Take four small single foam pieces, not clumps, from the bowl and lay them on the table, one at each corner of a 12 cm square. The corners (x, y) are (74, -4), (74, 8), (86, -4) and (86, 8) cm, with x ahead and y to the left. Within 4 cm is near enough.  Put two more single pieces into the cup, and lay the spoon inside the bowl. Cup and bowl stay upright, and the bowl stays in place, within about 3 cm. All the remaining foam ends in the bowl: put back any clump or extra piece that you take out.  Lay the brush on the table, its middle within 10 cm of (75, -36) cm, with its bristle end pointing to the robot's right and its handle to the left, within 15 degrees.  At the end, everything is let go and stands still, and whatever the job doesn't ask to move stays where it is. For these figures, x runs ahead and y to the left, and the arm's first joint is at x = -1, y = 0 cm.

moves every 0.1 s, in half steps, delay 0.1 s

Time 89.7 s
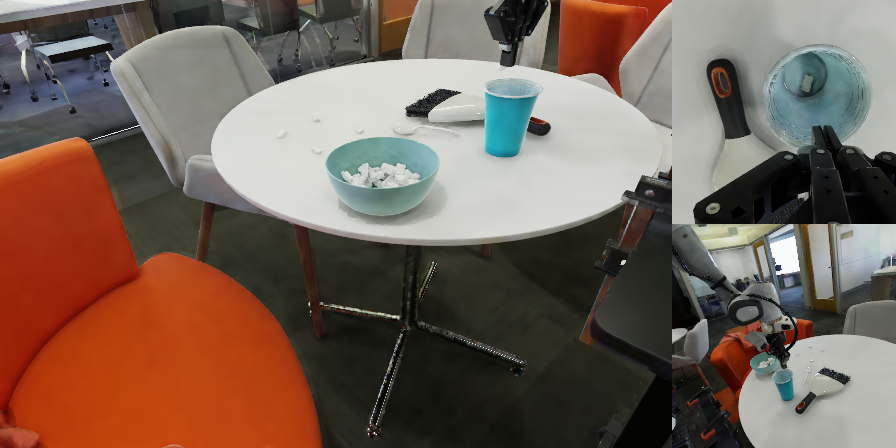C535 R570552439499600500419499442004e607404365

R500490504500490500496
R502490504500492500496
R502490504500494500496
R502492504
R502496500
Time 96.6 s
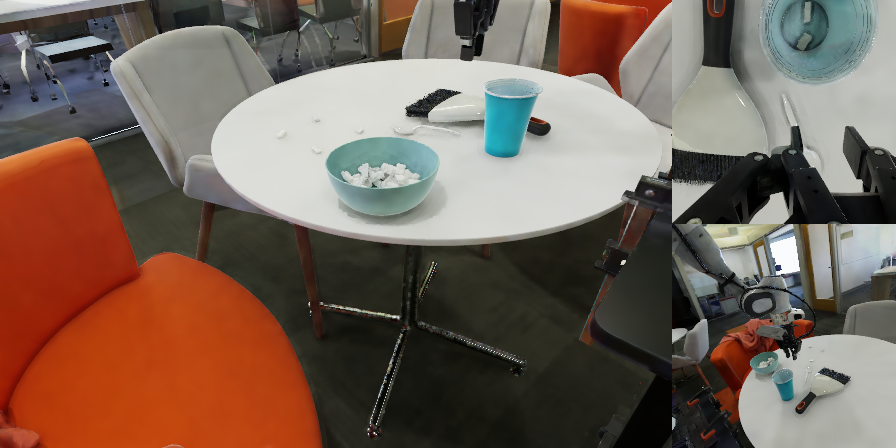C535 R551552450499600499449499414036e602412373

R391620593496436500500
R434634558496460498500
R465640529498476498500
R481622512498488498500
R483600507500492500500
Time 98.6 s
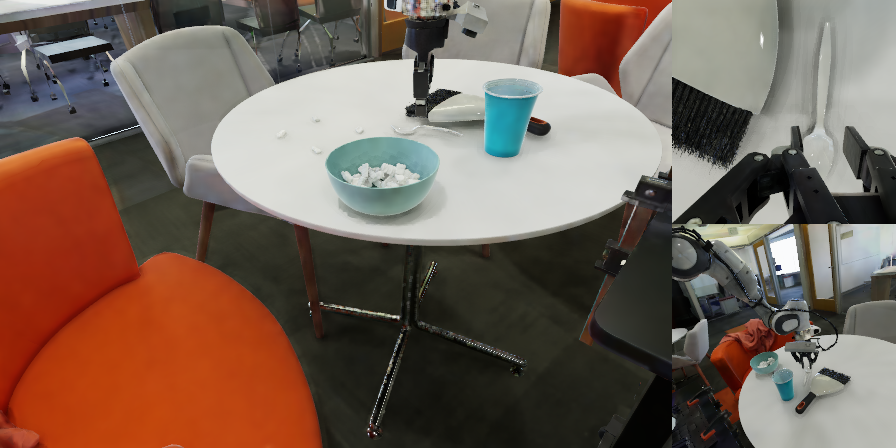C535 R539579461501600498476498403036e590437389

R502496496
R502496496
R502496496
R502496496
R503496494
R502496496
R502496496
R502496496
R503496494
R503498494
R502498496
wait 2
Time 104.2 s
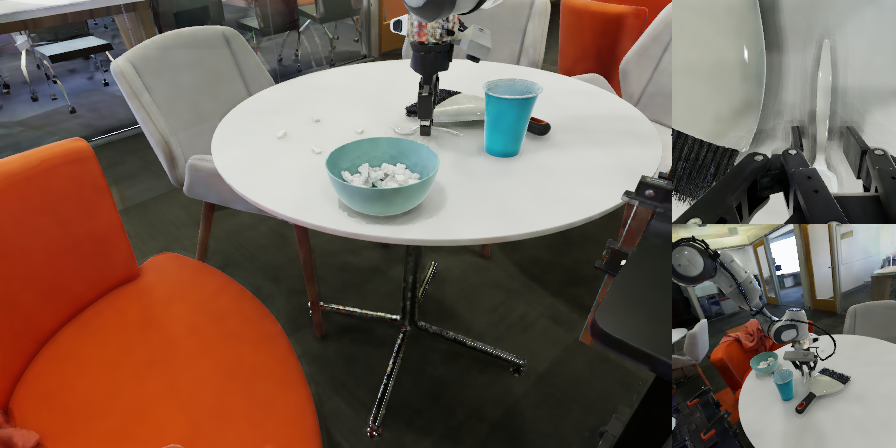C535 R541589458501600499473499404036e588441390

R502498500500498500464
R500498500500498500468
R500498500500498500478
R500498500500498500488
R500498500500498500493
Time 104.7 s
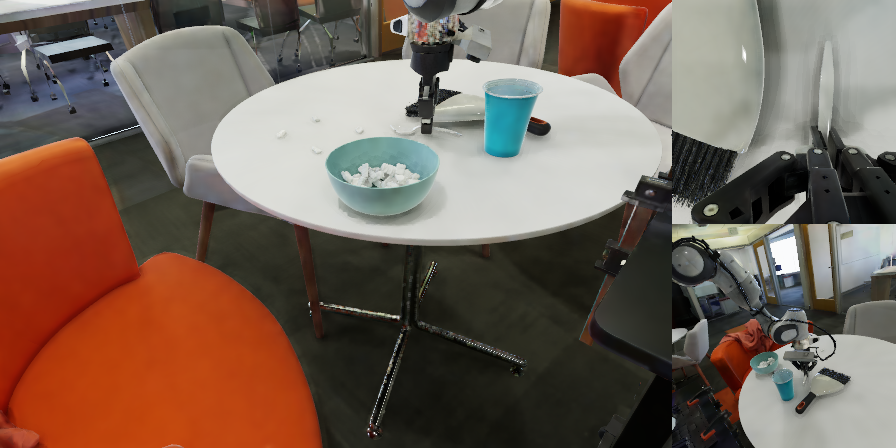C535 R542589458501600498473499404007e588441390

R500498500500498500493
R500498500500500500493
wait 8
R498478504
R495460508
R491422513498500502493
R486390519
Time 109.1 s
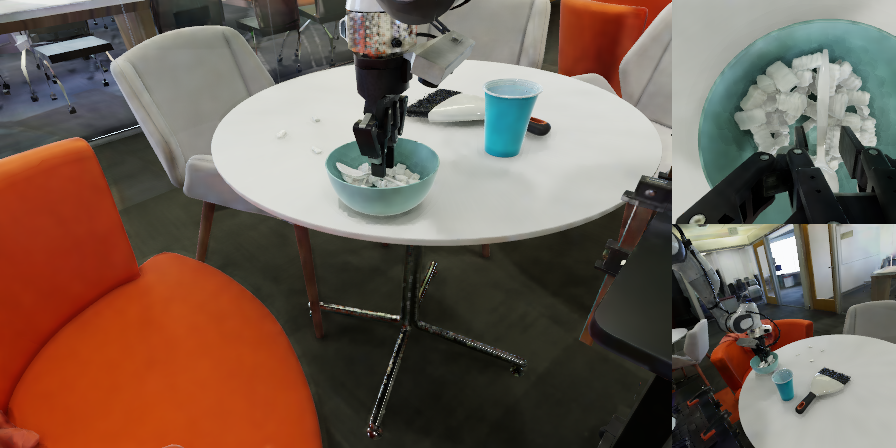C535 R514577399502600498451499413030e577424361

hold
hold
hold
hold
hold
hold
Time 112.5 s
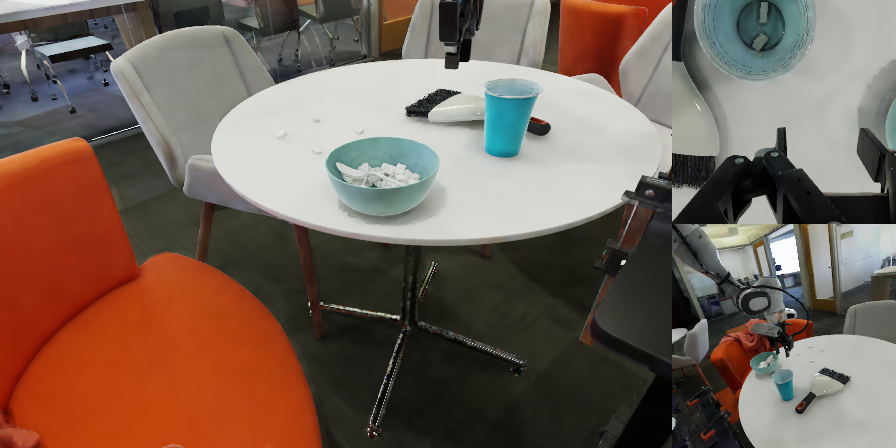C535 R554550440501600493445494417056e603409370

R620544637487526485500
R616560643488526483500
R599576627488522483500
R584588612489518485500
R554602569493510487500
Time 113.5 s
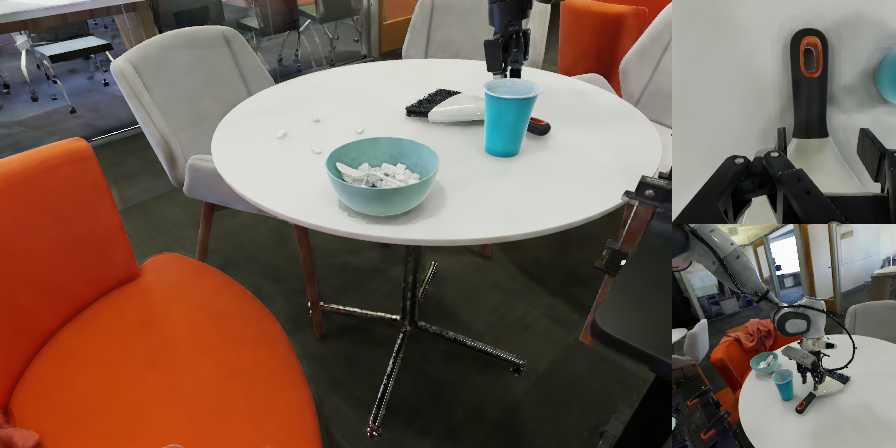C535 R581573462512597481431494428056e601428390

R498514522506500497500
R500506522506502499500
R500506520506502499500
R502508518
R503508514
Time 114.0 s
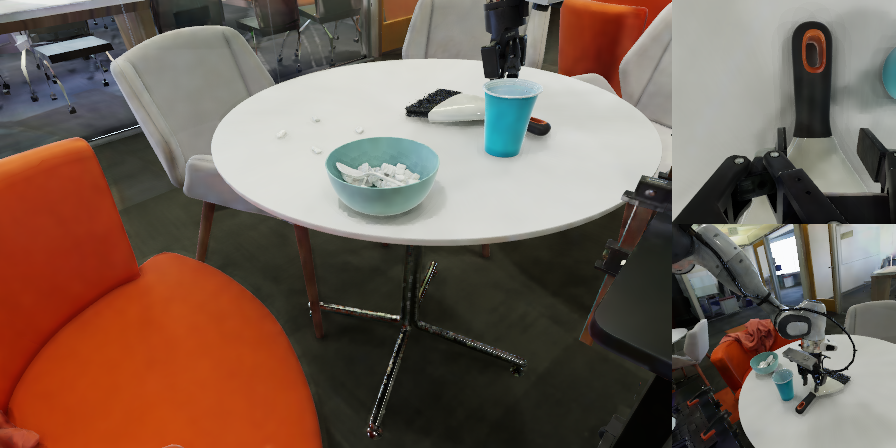C535 R581575463512598482432495427056e600430391

R505508511
R505506509
R506504505
R504500502
hold
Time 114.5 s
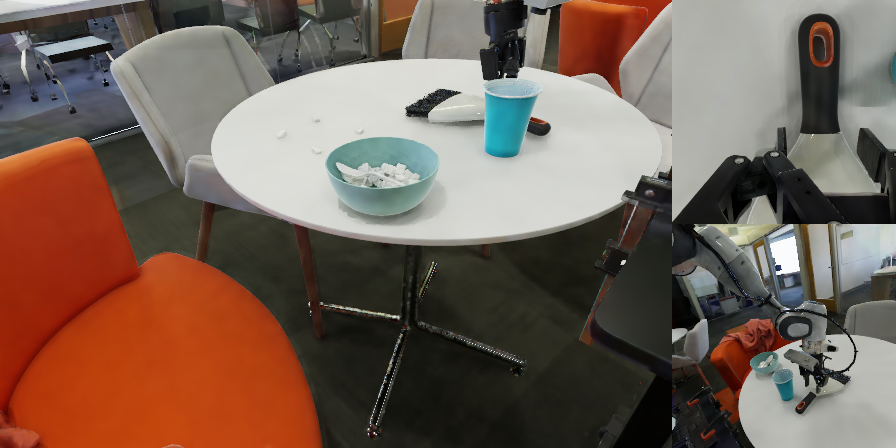C535 R581576465512598483431496428056e599431392

hold
hold
hold
hold
hold
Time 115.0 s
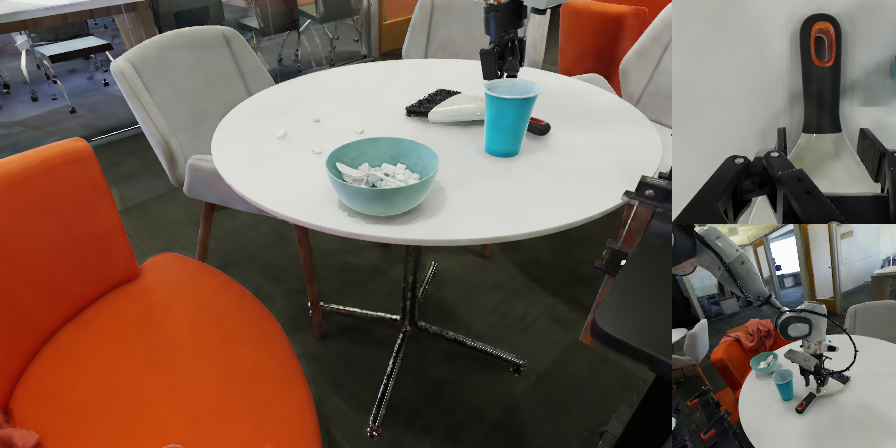C535 R581576465513598483431497428056e599431392

hold
R500504498
R500510496500498498500
R501516494
R501520492
R501524492
R501526492
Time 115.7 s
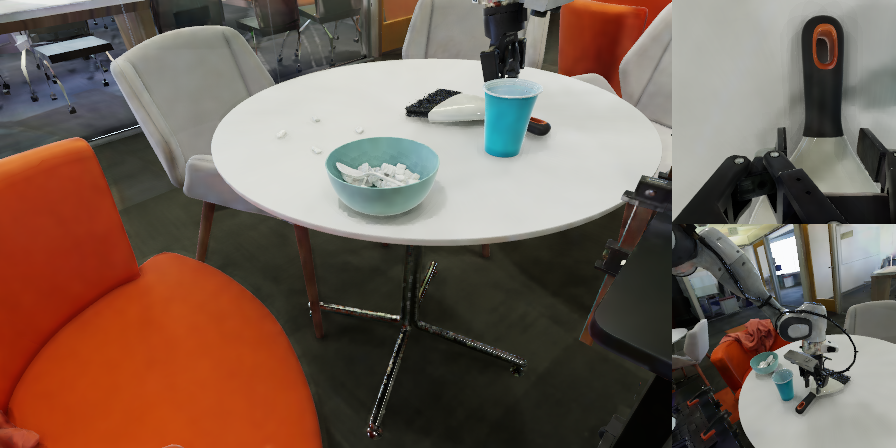C535 R582578464514598483431497427056e599432392

R501526492500498498500
R499524492
R499524492
R499524494500498500500
R498522496
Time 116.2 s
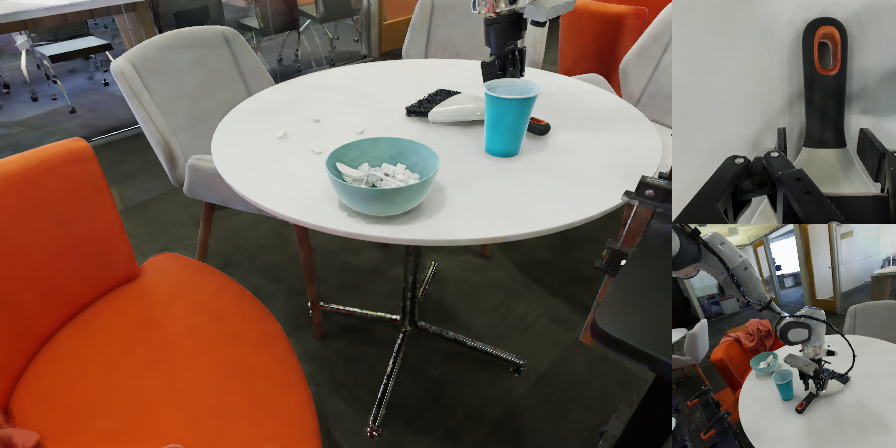C535 R582581463515597483432498427056e598434393

R498522496500498500500
R496522496
R496524496502496500500
R496524496
R497524494
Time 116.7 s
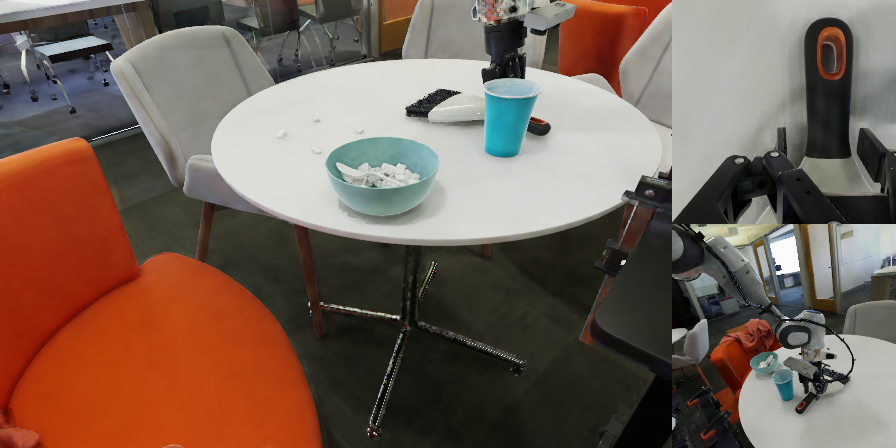C535 R583584463516597484432499426056e597435393

R497522494
R497518494
R496514496
R494508495
R494506497
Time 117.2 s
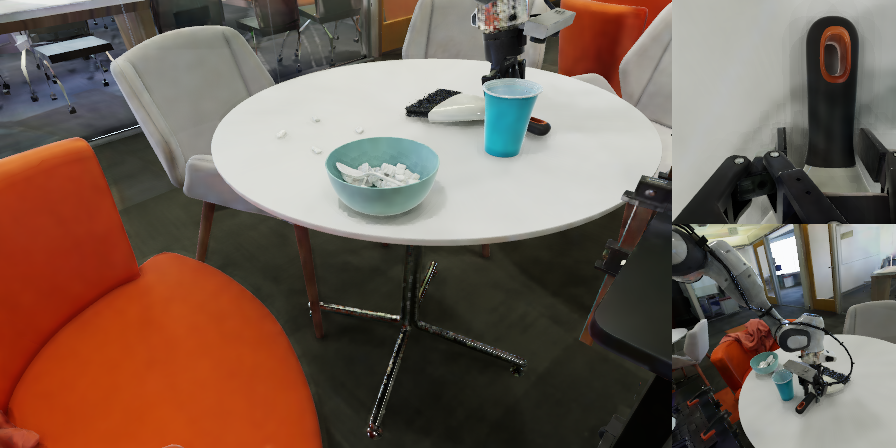C535 R583587462516597484433499426056e597437394

R494506497
R494506497
R494504497
R496504498
hold
hold
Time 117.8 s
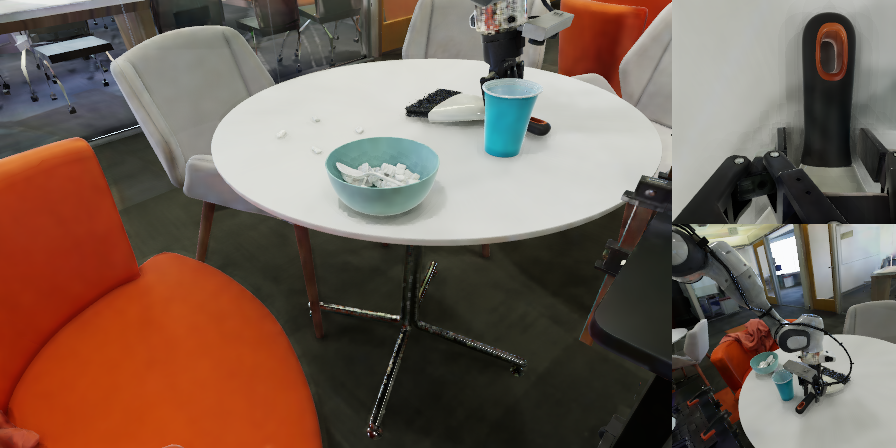C535 R582587462516597484433499426056e596437394

hold
hold
R502500500500500500460
R502500500500500500460
R500500500500500500460
R500500500500500500460
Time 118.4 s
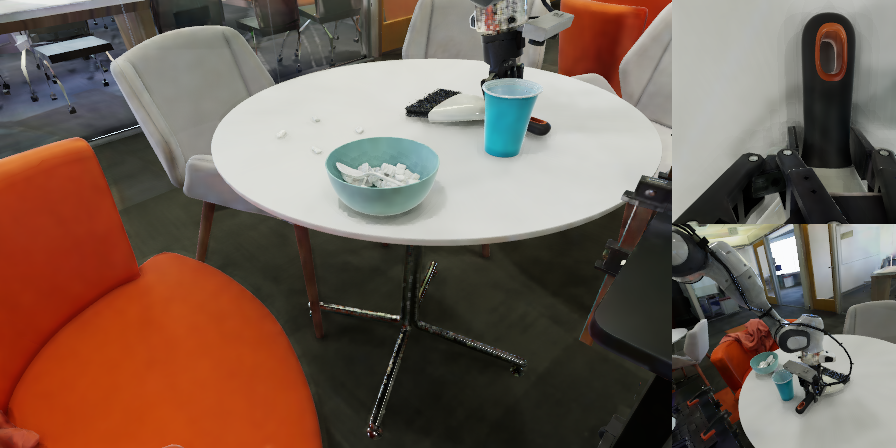C535 R582588462516597484433499426039e596437394

R500500500500500500463
R500500500500500500463
R500500500500500500463
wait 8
R500482500
R500462500
R495440508500502500490
R491416515500506500490
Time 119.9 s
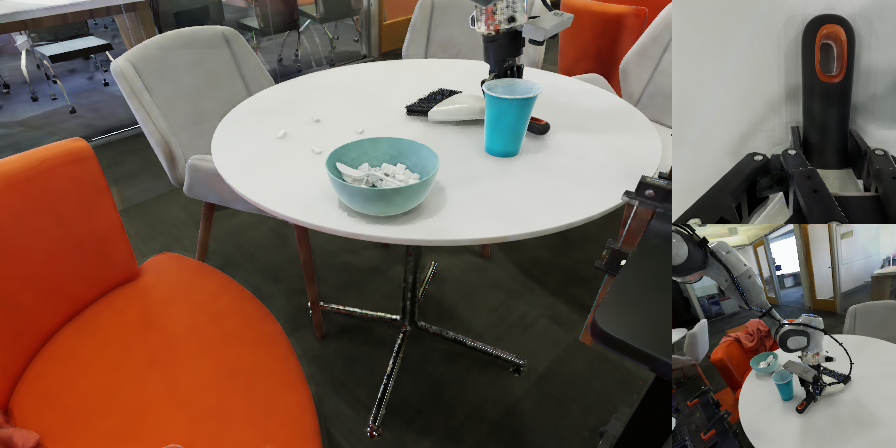C535 R582587463516598485433499426037e597437394

R484418527498530498490
R479428536498554498490
R469450551496576498490
R458470562496590500490
R449486576496596500490
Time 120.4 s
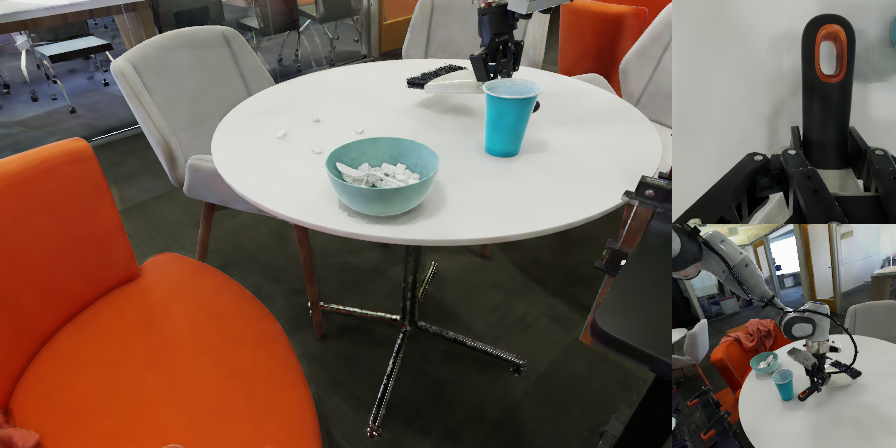C535 R578576470510598482414500450037e598436394

R444500583496598500490
R442506587496598500490
R440508589496598500490
R438506591496598500490
R436502591496598500490
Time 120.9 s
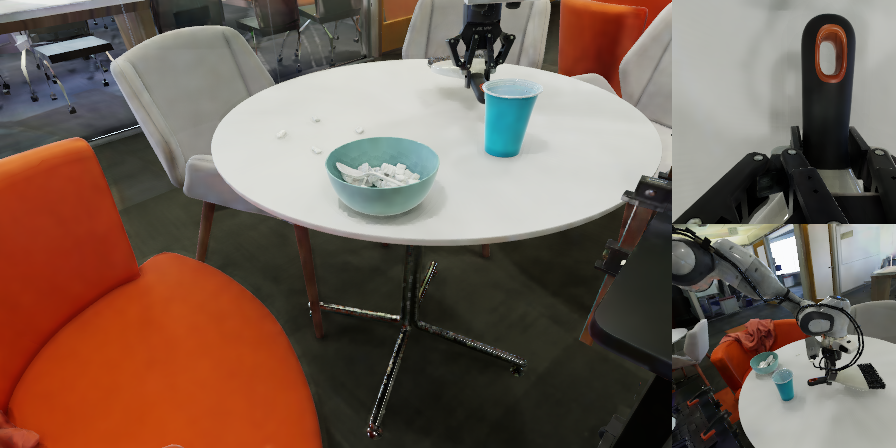C535 R571576483499598479400499504037e598445399

R436502587496596500490
R436504583496594500490
R446510565496580502490
R453516550496566502490
R463530535496542502490
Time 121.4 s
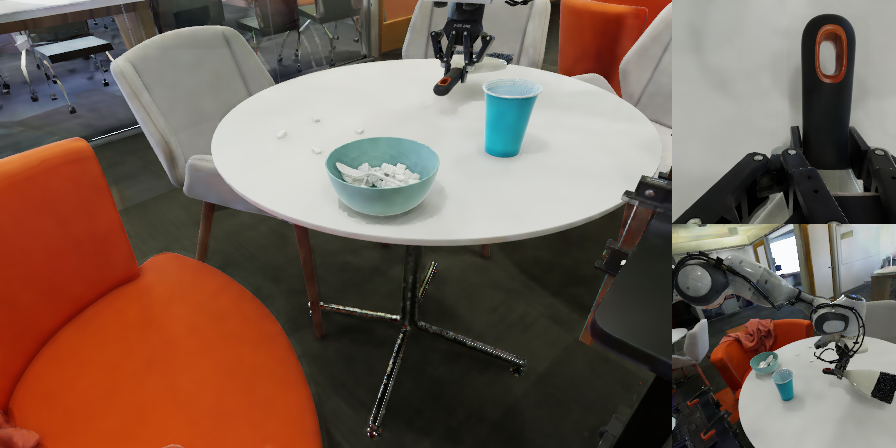C535 R562577498486598484421499561037e599460404

R467540527496524500490
R472542518496510500490
R475540510498506502490
R478530504
R478516502
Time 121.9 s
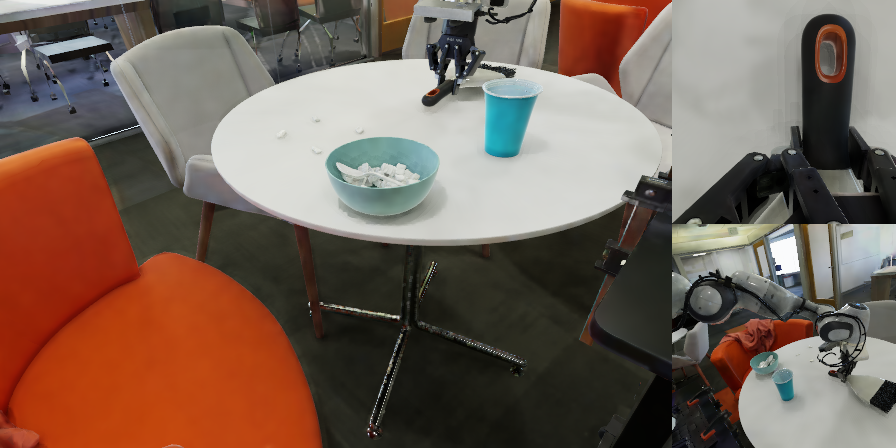C535 R561586501486598485427500568037e599471405

R478506504
R478498504
R480496500
R480496498
R480496496496502502529
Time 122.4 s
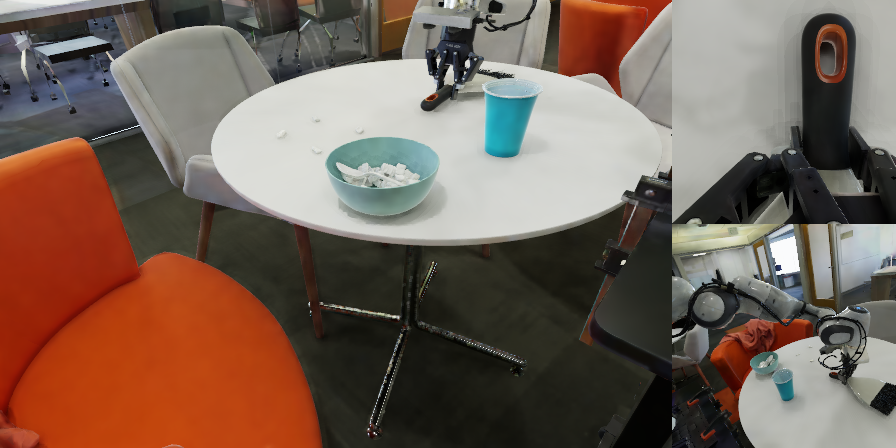C535 R560588502486598486427499568037e600474406

R480496496496502502529
R482496494496502502529
R484498495496502502521
R492500495498500500511
R498500496
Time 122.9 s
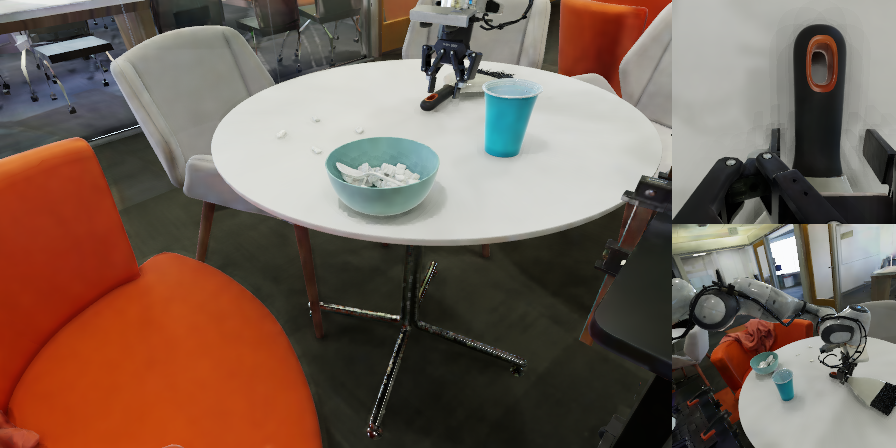C535 R558587501484597484428499569066e600475406

hold
hold
hold
hold
hold
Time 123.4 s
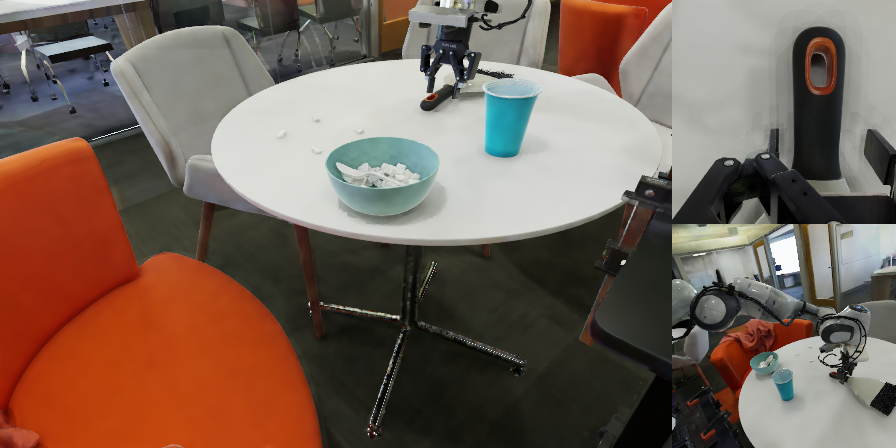C535 R558587501485598485427500569066e599475405

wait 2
R502482496
R503466492
R508418483
R513374471
R518352459
R521350448
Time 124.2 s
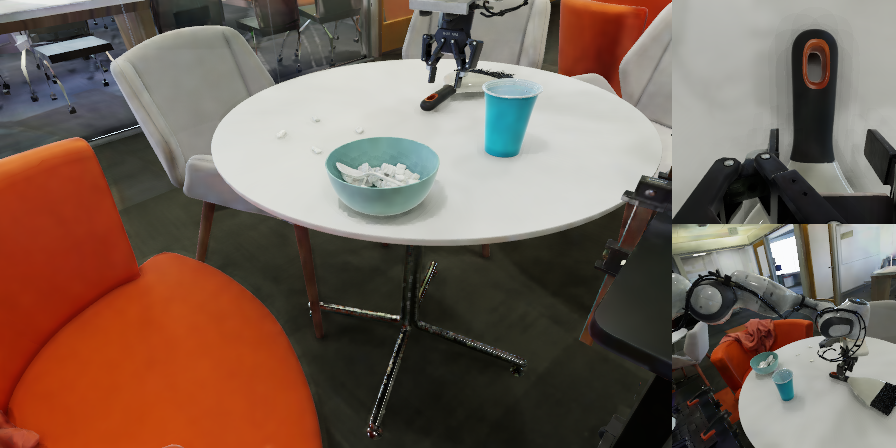C535 R559579502486598486428500570066e598468404

R521382442
R521418442496496502500
R519456449496494502500
R514482461496494500500
R511494473498494500500
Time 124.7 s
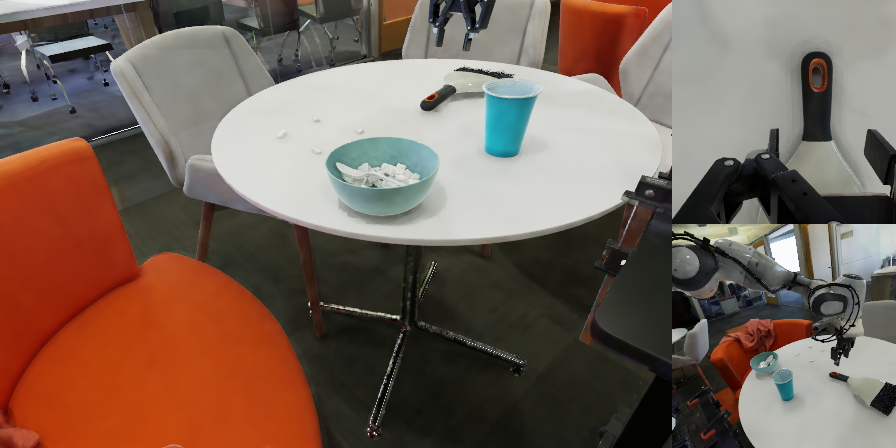C535 R561560497484598485430500571066e597448400

R508498481500494500500
R505494486502494500500
R503492490502492500500
R501490494502494500500
R500492496
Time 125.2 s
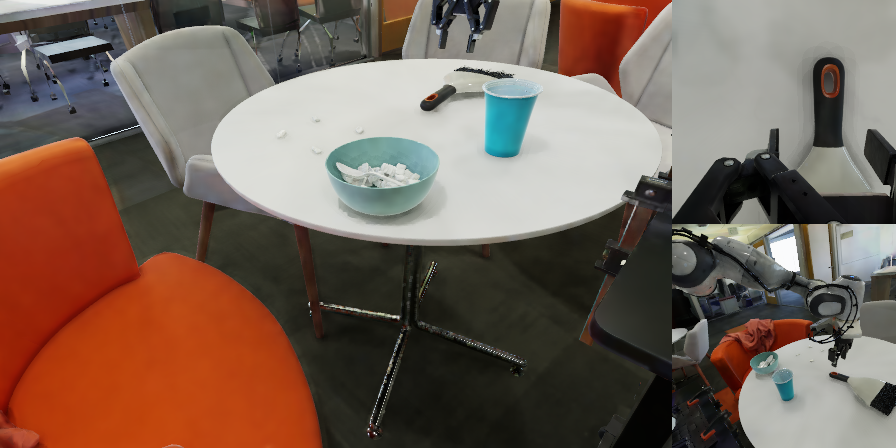C535 R561560495485597483429501570066e597447399

hold
hold
R502504502
R500504502
R500502502
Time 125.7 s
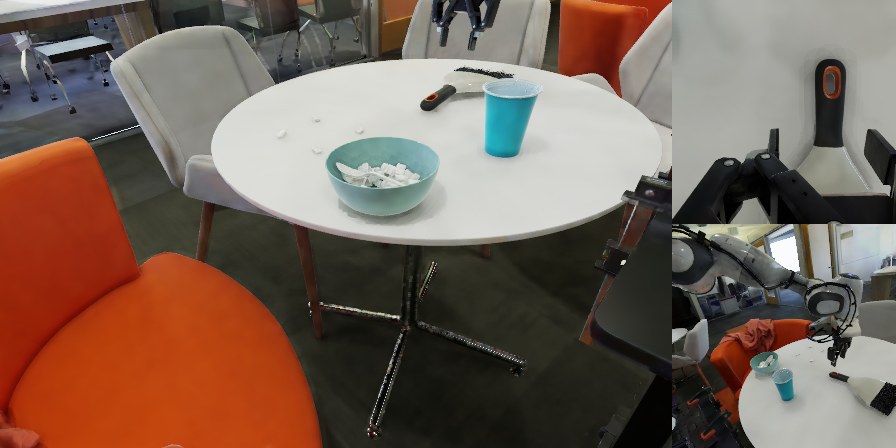C535 R562559494485598484427500569066e597445398

R500502504
R500502504
R500502504
R500502504
R500500504
R500500504
R498500504
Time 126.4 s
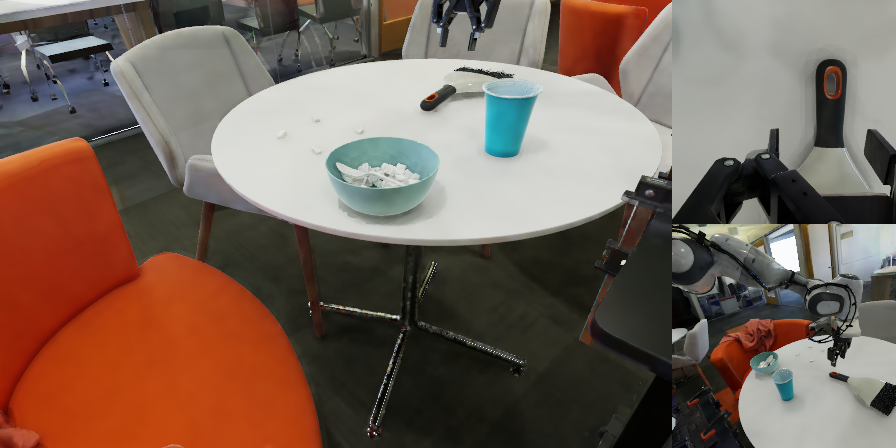C535 R562560494485598484427500569066e597445398

R498500504
R498500504
hold
hold
hold
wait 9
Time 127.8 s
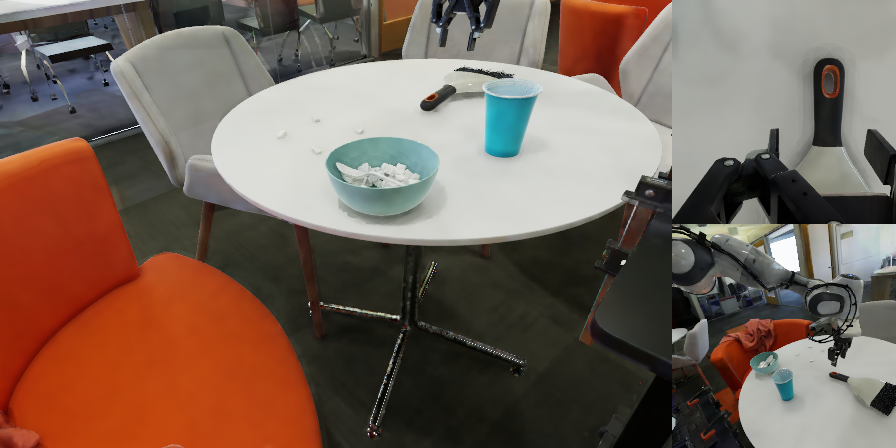C535 R562560495485598484428500569066e597445399

hold
hold
hold
hold
hold
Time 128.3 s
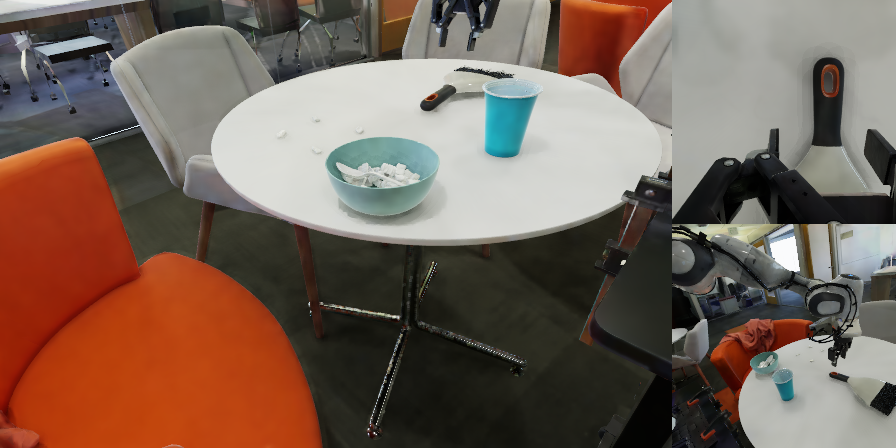C535 R562560495485598484428500569066e597445399

done
